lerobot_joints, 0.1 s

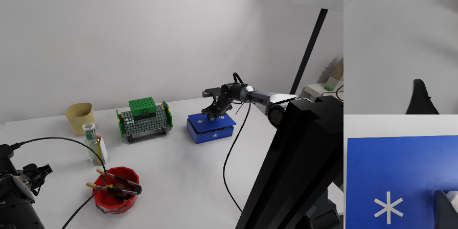R joints 7 117 -94 1 41 3, 514 -226 100, 47 4 -88, 7 -100 -1, 26. L joints 35 40 -40 -8 41 7, 203 417 245, 68 40 -61, 51 -86 0, 44. Camera -143 116 650, 78 -18 -60, -22 -98 0
{"right_j1.pos": 6.9, "right_j2.pos": 117.0, "right_j3.pos": -94.0, "right_j4.pos": 1.3, "right_j5.pos": 41.5, "right_j6.pos": 3.2, "right_grip.pos": 26, "left_j1.pos": 35.4, "left_j2.pos": 40.3, "left_j3.pos": -39.6, "left_j4.pos": -7.9, "left_j5.pos": 40.9, "left_j6.pos": 7.1, "left_grip.pos": 44}

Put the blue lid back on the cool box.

{"right_j1.pos": 7.7, "right_j2.pos": 115.6, "right_j3.pos": -93.1, "right_j4.pos": -0.2, "right_j5.pos": 39.5, "right_j6.pos": 5.3, "right_grip.pos": 20, "left_j1.pos": 35.4, "left_j2.pos": 40.3, "left_j3.pos": -39.6, "left_j4.pos": -7.9, "left_j5.pos": 40.9, "left_j6.pos": 7.1, "left_grip.pos": 44}
